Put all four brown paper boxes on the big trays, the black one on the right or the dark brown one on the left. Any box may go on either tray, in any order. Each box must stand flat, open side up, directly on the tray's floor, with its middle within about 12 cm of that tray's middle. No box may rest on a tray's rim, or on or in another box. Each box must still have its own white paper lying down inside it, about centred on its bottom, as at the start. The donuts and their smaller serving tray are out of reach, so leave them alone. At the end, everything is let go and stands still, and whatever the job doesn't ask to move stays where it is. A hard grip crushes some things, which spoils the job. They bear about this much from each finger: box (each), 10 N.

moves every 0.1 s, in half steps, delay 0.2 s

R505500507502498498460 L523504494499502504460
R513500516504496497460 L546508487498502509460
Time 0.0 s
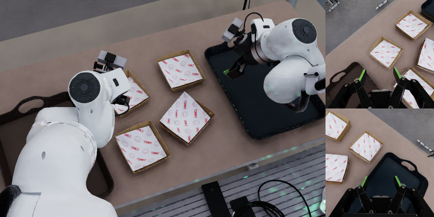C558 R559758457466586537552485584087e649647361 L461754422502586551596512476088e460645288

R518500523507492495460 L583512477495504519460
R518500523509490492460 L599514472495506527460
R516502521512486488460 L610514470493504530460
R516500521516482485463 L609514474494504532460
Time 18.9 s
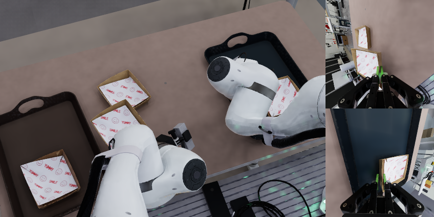C558 R583773428551583522577444531017e620657337 L479760384454573550551568448007e468653257

R451456497498498502500 L432500527497454496500e517478572
R423470510490498514500 L432500529497456496500e508478578
R404490522484496523500 L432500529497456496500
R396502533479494532500 L430498529497456494500
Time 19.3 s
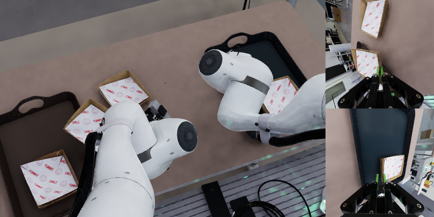C558 R572765427548585521579448533017e621656341 L463761389442575531568566468007e472649271

R396504531478492535500 L432498529497454494500
R393506526478492537500 L432498527497454494500
R394504530478494537500 L434500528497454496500
R394504530479492538500 L436500528497456496500
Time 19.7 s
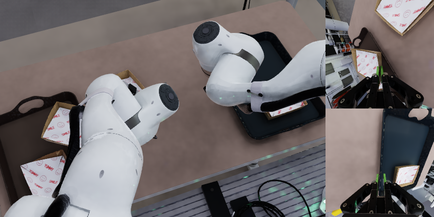C558 R554765433527596510586471542017e620654355 L449761394438578512577563490007e471646286

R393508526478492537500 L436500528495456495500
R391508528478492537500 L434502528497454494500
R390508530478492537500 L434502528497454494500
R390506530479492538500 L440514527497460494500
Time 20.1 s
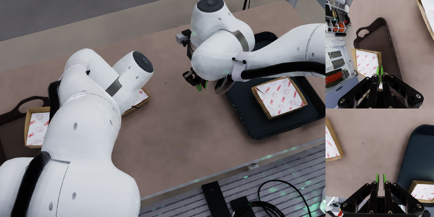C558 R529765440496600494587506549017e612657365 L432761400441580487578560519007e463647306

R391506528477490539500 L446524526497466494500
R391508528477490539500 L465538519497480496500
R390506530477492539500 L480544512500490498500
R401506526480492536500 L498540502
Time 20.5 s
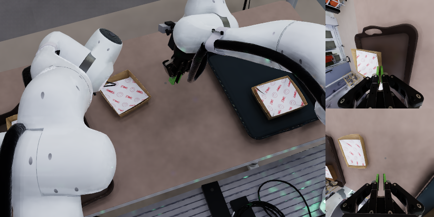C558 R507765446470592477578538550017e601666372 L419767405449581471573558537007e454650320

R413506522480492534500 L500532502
R438506517486494525500 L502526500
R456504514491496516500 L502524502
R476504504495498507500 L502514502
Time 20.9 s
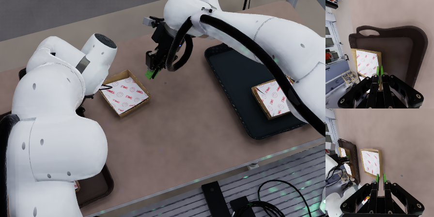C558 R490766451451579463564561547017e593675382 L419774406449581471572558538007e450653325

R490504500 L502502502
R500506502 L504496501
R498504500 L504496501
R498504498 L504498499
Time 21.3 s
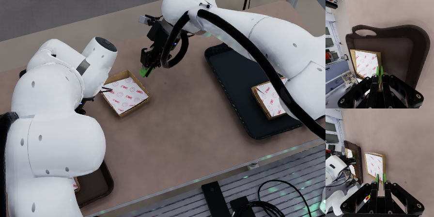C558 R488766451449577462562564546017e591678385 L419776406449581471572558538007e449653326

R498504498
R498504500
R498504500
hold
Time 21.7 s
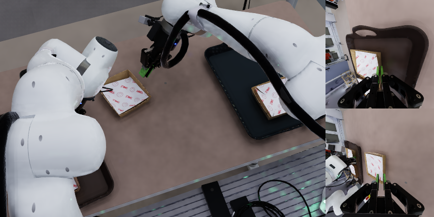C558 R487766451449577461562564546017e591678385 L419776406449581471572558538007e450653326

hold
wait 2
R493514497 L500498500500500500510
R488526492 L502498502500500500510
R484536489502502500500 L505490503498500500508
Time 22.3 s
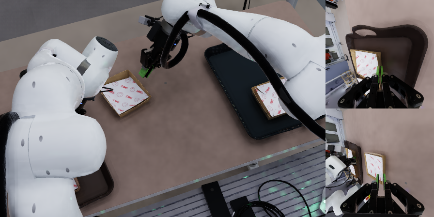C558 R487767451449577461561564546017e591679385 L419776406450581471572558538009e450653326

R484534489 L509484504
R486528488 L514472510
R488528490500502500500 L518464511
R491524494 L518460511
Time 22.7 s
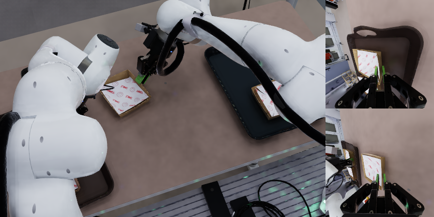C558 R484774448449577462562564546017e588682384 L421773407449581471572558538017e451653325

R491518494 L518462511
R493508497 L511480506
L502496502
L498504498
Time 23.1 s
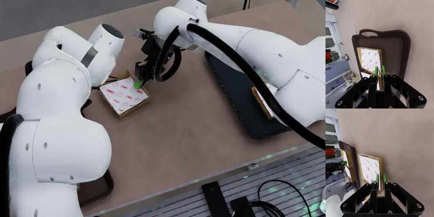C558 R482778447448577462562564545017e587683384 L424766409449581471572558538017e452652324

hold
hold
hold
R500500498500500500490 L500494498502500500540
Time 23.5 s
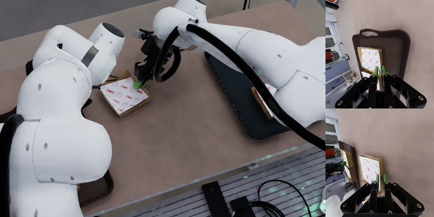C558 R482778447448577462562564545017e587684384 L424766409449581471572558538017e453652324

R500500498500500500490 L501486494502500500540
R497500496500500500492 L504474487500500500540
L505470485500500500540
R495496497 L505466483500500500540
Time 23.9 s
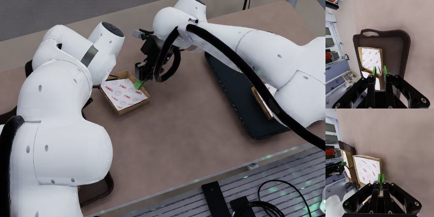C558 R482778447448577462562564545007e586684384 L424763408450581471572558538037e454651321

R495492495 L505464481500500500540
R493482493 L505464481498500500534
R493476493 L503470485498500500525
R495458497 L504478487500500500517
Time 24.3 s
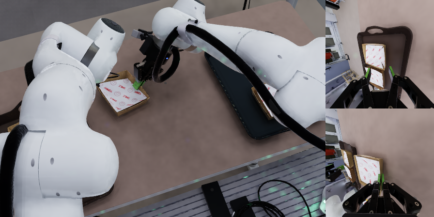C558 R480776446448577462562564545007e587683383 L425756405449581471572558538071e456649316

R497446496 L502480489500500500508
R502434498 L502488491
R504434497 L501496496
R504464497
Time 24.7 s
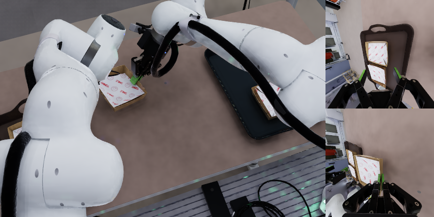C558 R479767446448577463562564545007e588681382 L426752403449581471572558538088e458648313

R502490498
R502508500
hold
hold
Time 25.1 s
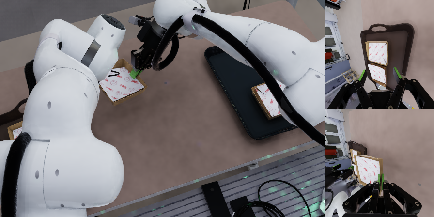C558 R480761445448577462562564545007e590678381 L426752403449581471572558538088e458648313

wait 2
R519500505500502498500
R536500510
R568500514502504498500
R586500517502506498500
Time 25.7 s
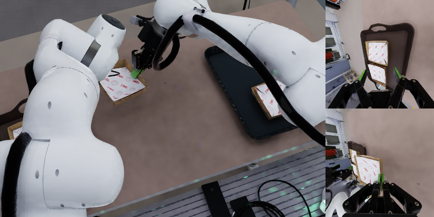C558 R483761447448577463563563544007e592676381 L426752403449581471572558538088e458648313

R608500521504508497500
R616500523504508497500
R620500525504508497500
R618502523501506496500
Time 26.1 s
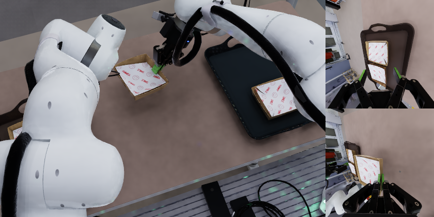C558 R504761452448579467567561542007e599668379 L426752403449581471572558538088e458648313

R618502523501506496500
R618500525504506497500
R618500525504508497500
R616500523503508495500
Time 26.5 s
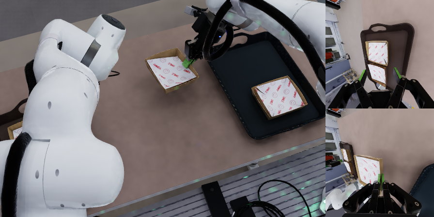C558 R529761459448581471571559539007e611660378 L426752403449581471572558538088e458648313

R616500525503506495500
R616500525502506498500
R618500525502506498500
R616500525504506497500
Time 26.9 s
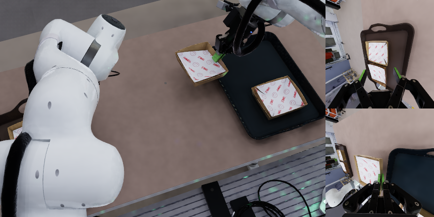C558 R554761465449582476574557535007e625654379 L426752403449581471572558538088e458648313

R612500524503506495500
R612504524501508496500
R598514523502506498500
R583524519502506500500
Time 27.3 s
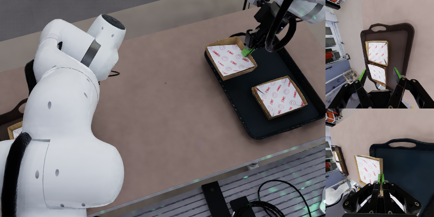C558 R578761471450584480578554532007e644651382 L426752403449581471572558538088e458648313

R548542509
R521548506
R505546505
R505542503
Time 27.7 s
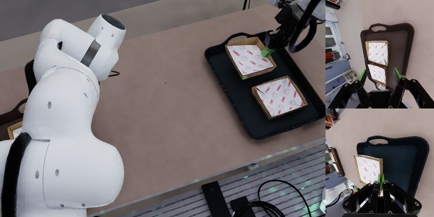C558 R591768474450585481579553530007e657652387 L426752403449581471572558538088e458648313

R503532504
R501526504
R498512502
R498504500
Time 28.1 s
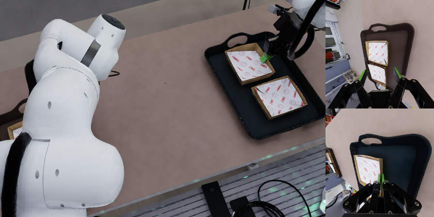C558 R591775474450584481579554530007e661654392 L426752403449581471572558538088e458648313

hold
hold
R500498502502500498510
R500498502502500498510
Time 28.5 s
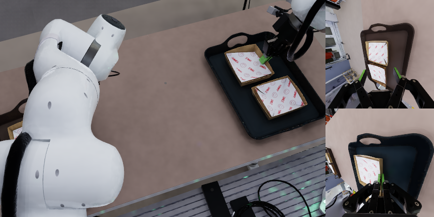C558 R591776474450585481579553531007e661654392 L426752403449581471572558538088e458648313

R509482502502500498508
R515470503
R524450508
R524440508
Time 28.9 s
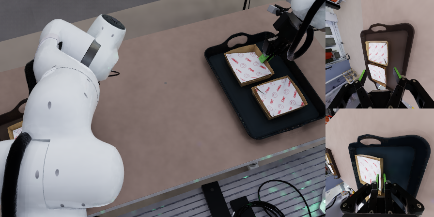C558 R593773475451585482580552531017e656653389 L426752403449581471572558538088e458648313

R515462503
R502490498e470498489
R494504499e523500506
R507500503
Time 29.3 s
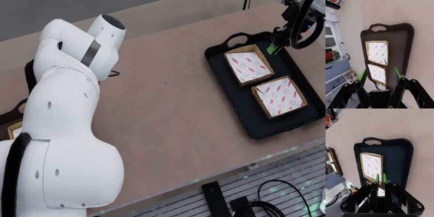C558 R595765475452586482580551531017e646650383 L426752403449581471572558538088e458648313

hold
R496500499
hold
hold
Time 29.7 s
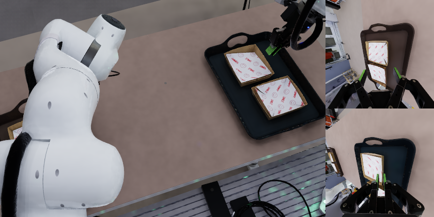C558 R596765476451585482580552531017e648650383 L426752403449581471572558538088e458648313

hold
hold
hold
hold
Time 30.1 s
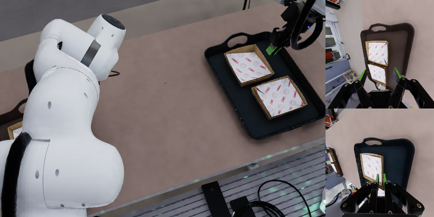C558 R596765476451585482579552531017e650650383 L426752403449581471572558538088e458648313

hold
R500480498498500500540
R500472500500500500540
R505448505500502502540
R504446499500502500540
R499436496500500498540
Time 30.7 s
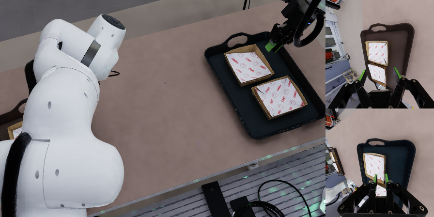C558 R596760476450585482579553531039e657651383 L426752403449581471572558538088e458648313

R502462498500500498538
R504492497498500498529
R500508498500500498519
R498504500500500500509
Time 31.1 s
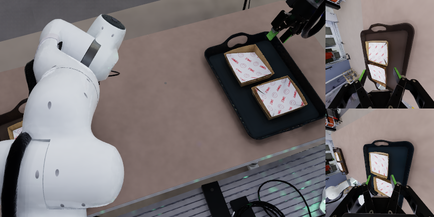C558 R596751476450585482579553531073e666651381 L426752403449581471572558538088e458648313

hold
hold
hold
hold
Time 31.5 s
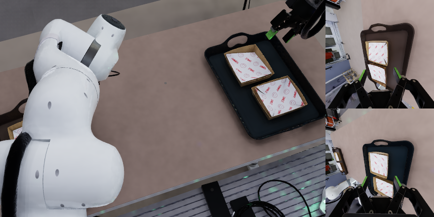C558 R596751476450585482579553531087e665651381 L426752403449581471572558538088e458648313

hold
hold
hold
hold
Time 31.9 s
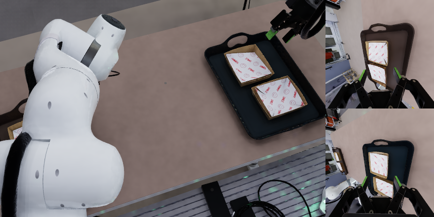C558 R596752476450585482579553531087e665651381 L426752403449581471572558538088e458648313

hold
hold
hold
hold
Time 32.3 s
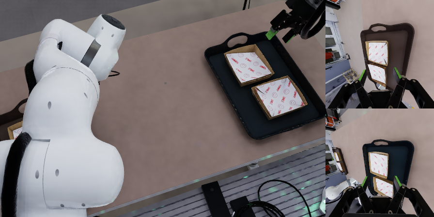C558 R596752476450585482579553531087e665651381 L426752403449581471572558538088e458648313

hold
hold
hold
hold
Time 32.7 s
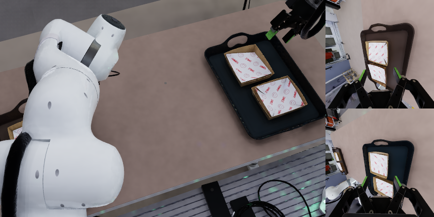C558 R596752476450585482579553531087e665651381 L426752403449581471572558538088e458648313

done
